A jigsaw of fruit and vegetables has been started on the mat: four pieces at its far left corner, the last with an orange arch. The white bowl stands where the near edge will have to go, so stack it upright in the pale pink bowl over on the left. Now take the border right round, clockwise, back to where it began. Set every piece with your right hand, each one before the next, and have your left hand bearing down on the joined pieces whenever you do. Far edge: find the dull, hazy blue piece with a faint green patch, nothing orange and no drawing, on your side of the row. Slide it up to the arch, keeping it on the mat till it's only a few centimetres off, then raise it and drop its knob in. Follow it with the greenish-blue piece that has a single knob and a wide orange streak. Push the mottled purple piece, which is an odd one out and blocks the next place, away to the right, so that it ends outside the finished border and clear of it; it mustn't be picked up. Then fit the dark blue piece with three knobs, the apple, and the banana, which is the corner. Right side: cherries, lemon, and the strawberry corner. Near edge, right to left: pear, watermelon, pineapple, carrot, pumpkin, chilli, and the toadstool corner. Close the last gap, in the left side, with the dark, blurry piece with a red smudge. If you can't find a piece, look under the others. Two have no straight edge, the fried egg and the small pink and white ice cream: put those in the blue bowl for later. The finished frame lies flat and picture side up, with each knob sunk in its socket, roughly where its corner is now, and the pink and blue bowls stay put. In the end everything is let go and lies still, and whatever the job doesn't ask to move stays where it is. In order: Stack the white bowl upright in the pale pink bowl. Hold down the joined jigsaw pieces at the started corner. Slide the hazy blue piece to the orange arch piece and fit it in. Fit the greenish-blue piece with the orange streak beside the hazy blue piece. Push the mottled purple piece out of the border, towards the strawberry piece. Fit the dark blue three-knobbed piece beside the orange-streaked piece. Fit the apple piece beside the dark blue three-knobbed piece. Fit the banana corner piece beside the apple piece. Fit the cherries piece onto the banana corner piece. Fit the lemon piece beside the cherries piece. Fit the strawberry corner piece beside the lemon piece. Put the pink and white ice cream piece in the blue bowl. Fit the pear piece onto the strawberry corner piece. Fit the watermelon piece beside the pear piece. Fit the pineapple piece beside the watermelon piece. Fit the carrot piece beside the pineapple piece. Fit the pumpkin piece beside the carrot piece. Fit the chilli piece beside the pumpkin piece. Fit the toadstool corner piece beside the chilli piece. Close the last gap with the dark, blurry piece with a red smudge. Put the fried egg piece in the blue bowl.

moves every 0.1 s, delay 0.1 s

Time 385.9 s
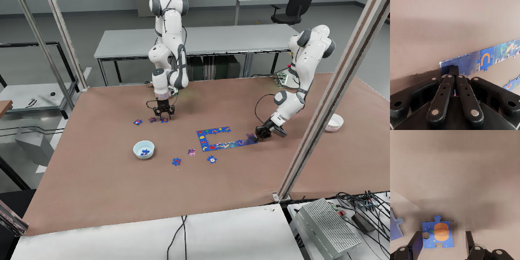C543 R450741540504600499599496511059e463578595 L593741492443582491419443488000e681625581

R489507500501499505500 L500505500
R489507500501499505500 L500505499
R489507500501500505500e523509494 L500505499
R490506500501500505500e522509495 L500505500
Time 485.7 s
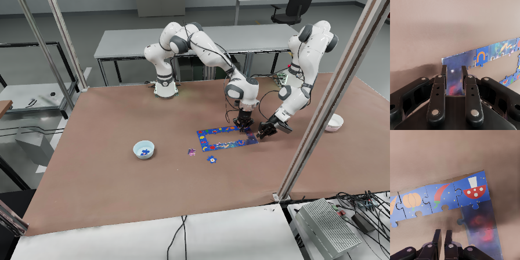C543 R574738508499600498600501497011e487612565 L599731491447585493416447489026e683617585

R476493475502519499506 L535461510502498488516
R481493479502517499506 L531466509502498489514
R480492476502518498505 L533463509502498489517
R478492473502519498505 L534461509502498488515
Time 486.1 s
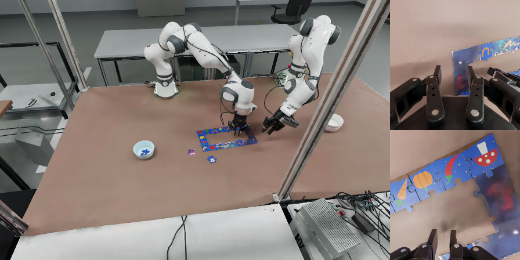C543 R565738500498600499598502479020e485611563 L607723492454589494412454489044e684609589

R482492477502517498505 L531465508502498489515
R480493474502518498506 L532462509502497489517
R480493472502519498506 L534461509501497488515
R485493475501517498505 L530465508501497489514
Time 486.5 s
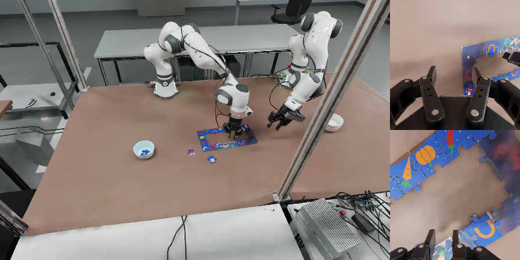C543 R558738493498600499593502464025e482611562 L615717493460592496409460488059e685603593

R484492471501518498506 L528465508501497490512
R484492468501519497506 L527466508501497491511
R488492471501517497505 L523471507501497492510
R496493479501525497500 L520474506501497493500
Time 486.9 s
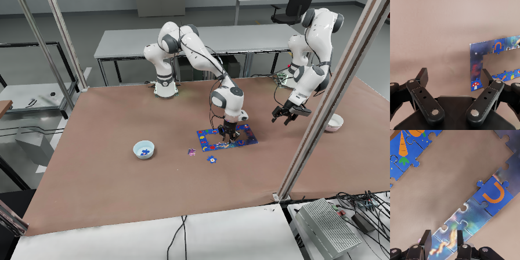C543 R549738485497600499585502447036e480611560 L622710495467594497406467488084e686598597

R505494488502534497500 L517477505501497493500
R511495494501547497500 L512481504500497494500
R514495496501556498500 L509483504500497495500
R514495497501561498500 L506485503500497496500
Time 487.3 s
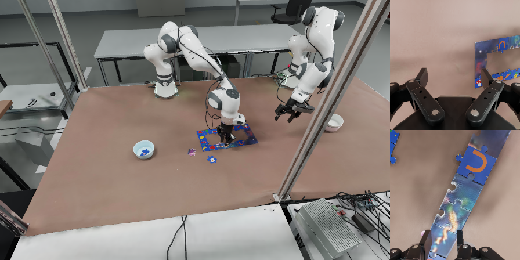C543 R544738481499600500556500417036e479611560 L627706496471596497405471488084e687595599

R515494497500563498500 L506486503500497496500
R514493496500557499500 L506487503500497496500
R513492495500552499500 L506486502500497496500
R503492484500540498506 L504487502500498497500
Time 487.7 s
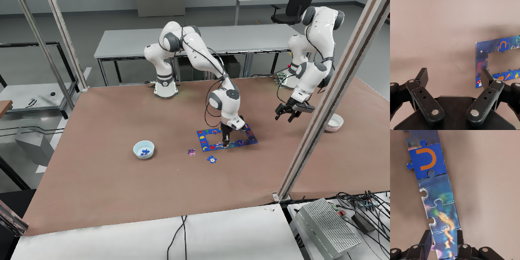C543 R545739481498600500495500400036e482611562 L627705496472596497405472487084e687595600

R493492474500531498506 L503490502
R491492472501521498505 L502496501
R487493468501519498506
R487495466502519497506 L500504500
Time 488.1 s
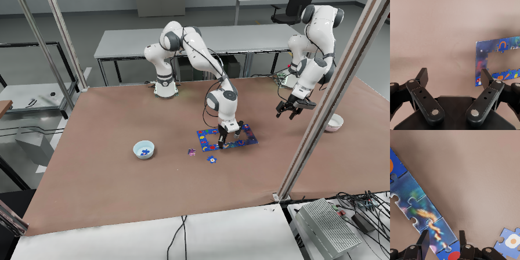C543 R540738476498600498465498406042e483611562 L628702497475597497404474486084e687593602

R491498470502516497506 L499503499
R490500468502517497506 L498502498
R492501468502516498506 L498501498
R494501470502515498506 L498501498
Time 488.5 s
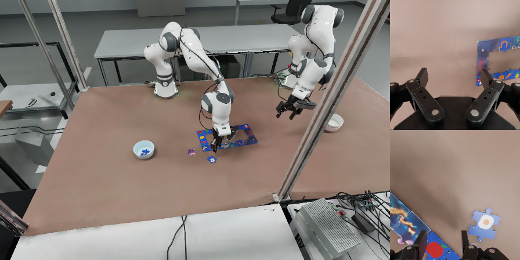C543 R531736467498600498446497416051e480613559 L628702497475597497404475486084e687593602

R497503472502513497500 L498501498
R501504476502511497500 L498501498
R503505480502509497500 L498501498
R506505483502507498500 L498501498
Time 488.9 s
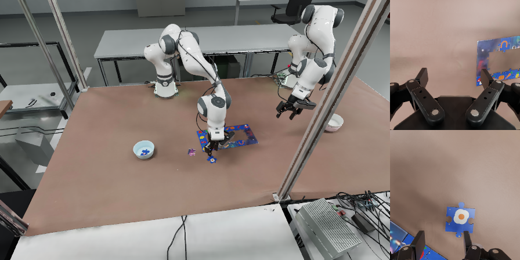C543 R525737461498600498435497424054e479616557 L628702497475597497404475486084e687593602

R509503486502505498500 L498501497
R510503487502504497505e500520490 L499501497
R510503488502503497505e500519490 L499501497
R509504488502503497505 L499501498
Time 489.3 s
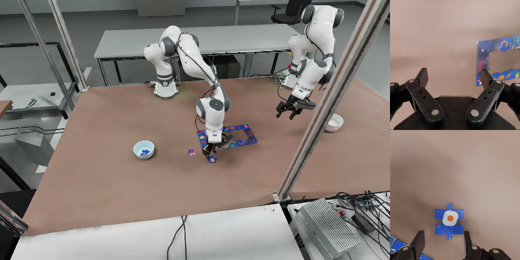C543 R523739458498600498431497428054e479618555 L628702497475597497404475486084e687593602

R510505488503503497500 L499500498
R511504490503503497500 L499500498
R514502491502502497500 L499499498
R516501493502501497500
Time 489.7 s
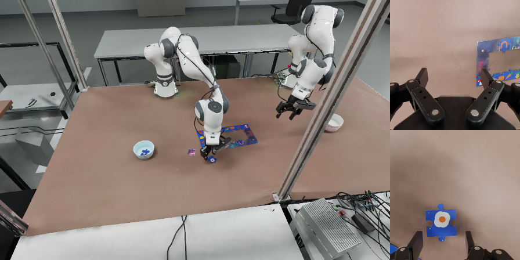C543 R521740456497600498428497431059e478620554 L628703497475597497404475486084e687593602

R516500495502500497500
R516499495502499497500
R516499495502499497500
R516498493501499497500
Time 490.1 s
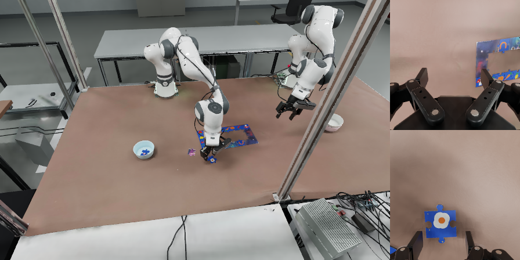C543 R521741456497600500427498431059e478621554 L628702496475597497404474486084e686593602

R513495490500499497500
R509492490
R505491491
R502493495
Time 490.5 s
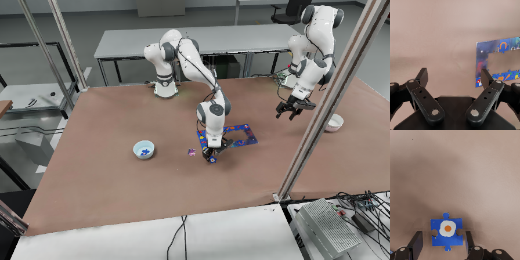C543 R524742456499600501427500432059e479624553 L628702496475597497404474486084e686593602

R500496499
hold
R499501502
R499501502
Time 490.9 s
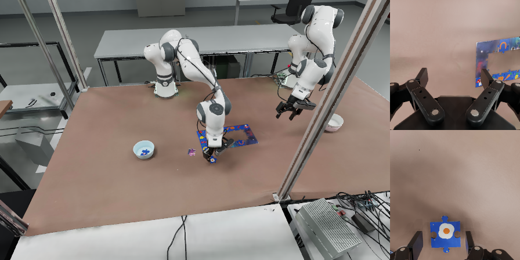C543 R525740454500600500428500431059e479624552 L628702496475597497404474486084e687593602

R499501502
R499500502
R499500502
R499500502
R499500502
R499500502
R499500502
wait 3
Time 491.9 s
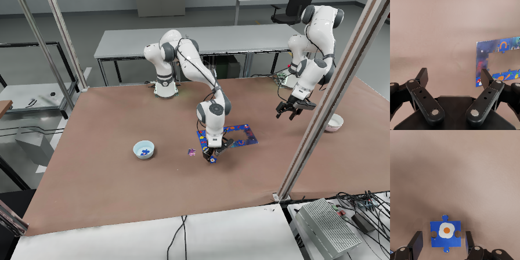C543 R525741454500600501428500431059e479624552 L628702496475597497404474486084e687593602

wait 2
R500500500
R500502500
R500504500
R500505500
R501506499
R501507498
R501507497
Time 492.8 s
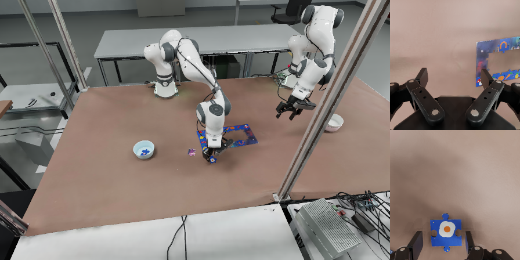C543 R524742455499600501428501431059e479624552 L628702496475597497404474486084e687593602

R502507497
R502507496
R502507496
R502506496
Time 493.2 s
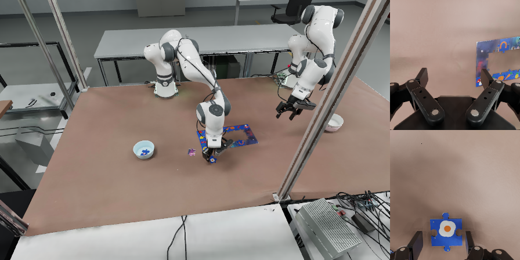C543 R524742456499600502428501431059e479624552 L628702496475597497404474486084e687593602

R502506495
R503506495
R503505495
R502505496
R502504496
R502502497
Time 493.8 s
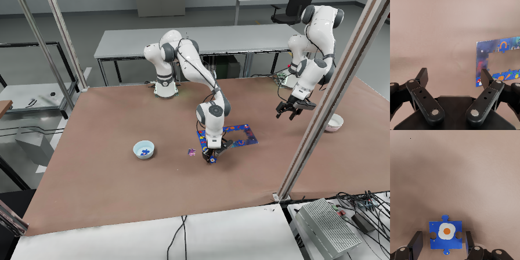C543 R524743455500600501428500431059e479625552 L628702496475597497404474486084e687593602

R502500497
R502499497
R501498497
R501499498
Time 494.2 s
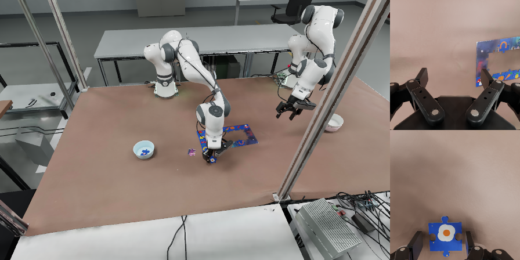C543 R525744455500600500428500431059e479625552 L628702496475597497404474486084e687593602

hold
hold
hold
hold
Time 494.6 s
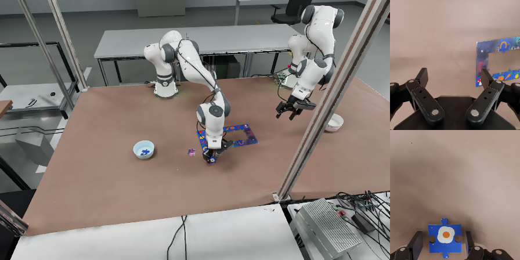C543 R525744454500600500428500431059e479625552 L628702496475597497404474486084e687593602

hold
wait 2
R499499501500500500494
R499500501500500500494
R499500501500500500489
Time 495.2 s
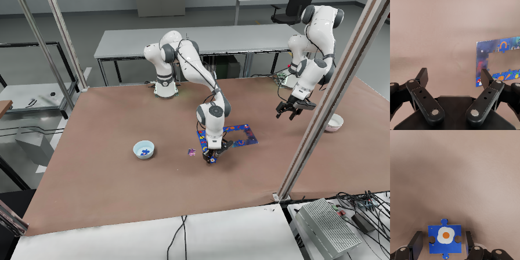C543 R525744454500600500428500431056e479626552 L628702496475597497404474486084e687593602

R499500501500500500494
R499500501500500500489
R499501502500500500494
R499501502500500500460
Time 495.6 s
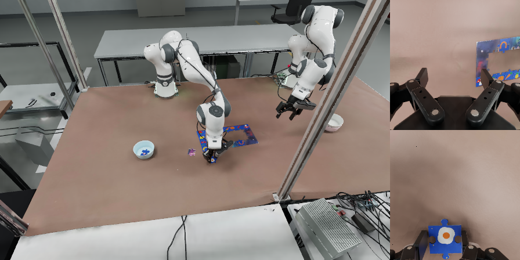C543 R525744454500600500428500431045e479626552 L628702496475597497404474486084e687593602

R498501502500500500460
R498501502500500500460
R498501502500500500460
R498501502
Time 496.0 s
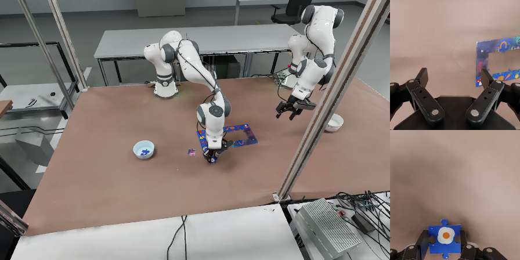C543 R525744454500600500428500431044e479626552 L628702496475597497404474486084e687593602

R498501502
R498501502
R498501502
R498501502
R498501502
R489492503
R480483504
R467480505
R458477505
R454477505
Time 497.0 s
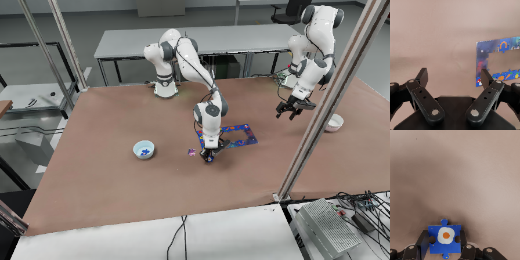C543 R521743455500600501428501431044e477623552 L628702496475597497404474486084e687593602

R466480505
R467481505
R467481505
R462481505
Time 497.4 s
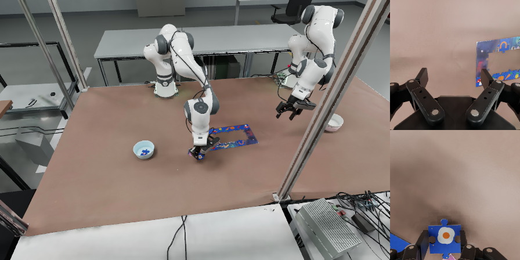C543 R506739457500600501428501431044e471614554 L628702496475597497404474486084e687593602

R470482503
R468481503
R466481502
R461480502
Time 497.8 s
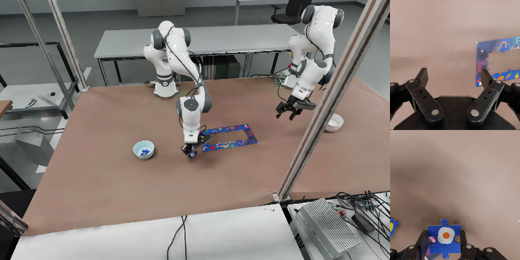C543 R495737459500600501428501431044e466609556 L628702496475597497404474486084e687593602

R470482501
R468481501
R467481501
R462480502
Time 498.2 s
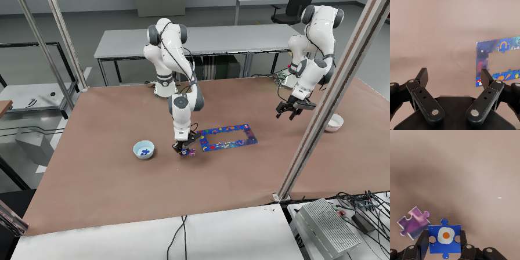C543 R483734460500600502428501431044e462604557 L628702496475597497404474486084e687593602

R470482500
R468482500
R466483500
R461483500
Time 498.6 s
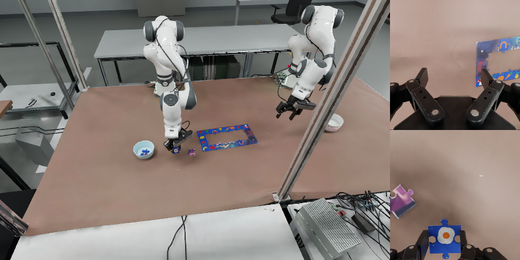C543 R471732462500600502428501431044e457600559 L628702496475597497404474486084e687593602

R470485499e483489507
R468486499e482490506
R466487499
R461488499
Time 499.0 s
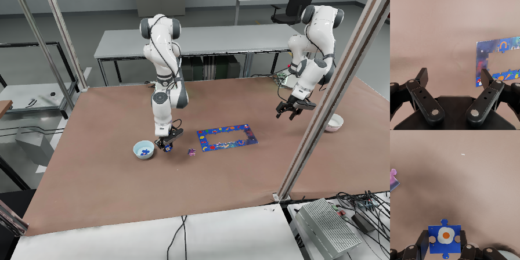C543 R460730464501600502427502431044e453598561 L628702496475597497404474486084e687593602

R469489497
R468489497
R466489497
R461489498
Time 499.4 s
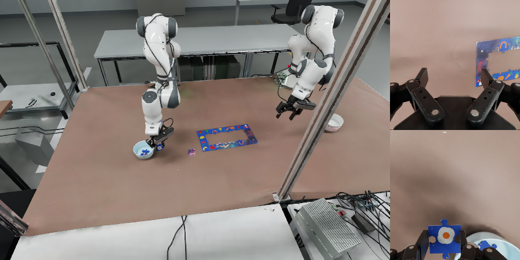C543 R448730465501600502427502431044e448596561 L628702496475597497404474486084e687593602

R471489496
R468489497
R465489497
R466489496
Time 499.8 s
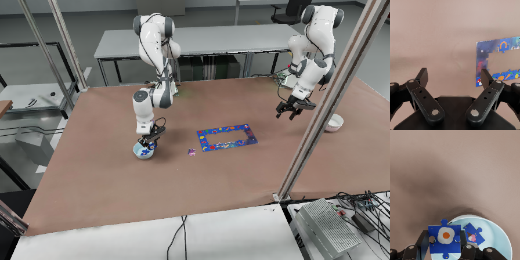C543 R437730467501600502428502431044e444596562 L628702496475597497404474486084e687593602

R467489496
R477497494
R486504493
R494504492
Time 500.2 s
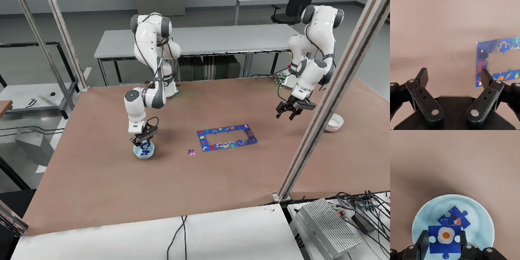C543 R428731468501600502428502431044e441595562 L628702496475597497404474486084e687593602

R498508490
R500510488
R500512487
R500511486
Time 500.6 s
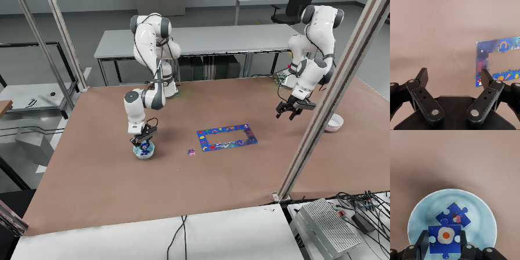C543 R426734469501600502428502431044e440596562 L628702496475597497404474486084e687593602

R501509486
R501507485
R501506485
R501506484
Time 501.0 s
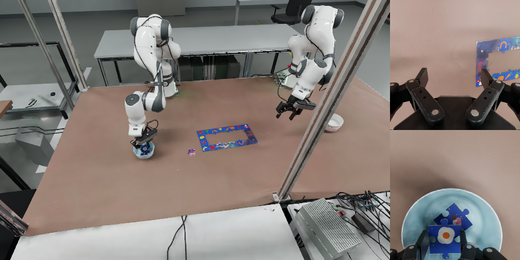C543 R426738470500600502428502431044e440598560 L628702496475597497404474486084e687593602

R501505484
R502503484
R502500484
R502498483
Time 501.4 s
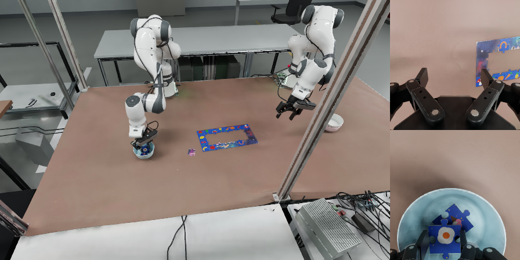C543 R426740470500600502428502431044e440599559 L628702496475597497404474486084e687593602

R502497483
R502497483
R502497483
R502497485
